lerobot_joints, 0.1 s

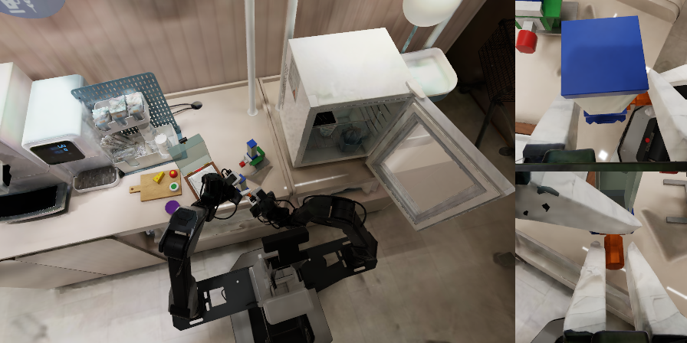R joints 56 122 -42 -49 -27 11, 326 15 101, 77 39 -50, 46 -89 1, 15. L joints -29 117 -53 -28 -29 21, 366 34 129, 35 -75 -56, -90 -43 1, 55. Camera -51 93 1136, 41 -12 -90, -28 -96 0
{"right_j1.pos": 56.3, "right_j2.pos": 122.2, "right_j3.pos": -42.4, "right_j4.pos": -49.0, "right_j5.pos": -26.8, "right_j6.pos": 10.9, "right_grip.pos": 16, "left_j1.pos": -28.8, "left_j2.pos": 117.3, "left_j3.pos": -53.4, "left_j4.pos": -27.7, "left_j5.pos": -29.4, "left_j6.pos": 21.3, "left_grip.pos": 56}

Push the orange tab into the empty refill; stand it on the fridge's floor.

{"right_j1.pos": 56.5, "right_j2.pos": 122.3, "right_j3.pos": -42.0, "right_j4.pos": -50.8, "right_j5.pos": -27.1, "right_j6.pos": 11.2, "right_grip.pos": 0, "left_j1.pos": -28.5, "left_j2.pos": 117.3, "left_j3.pos": -53.5, "left_j4.pos": -27.3, "left_j5.pos": -28.0, "left_j6.pos": 21.5, "left_grip.pos": 57}
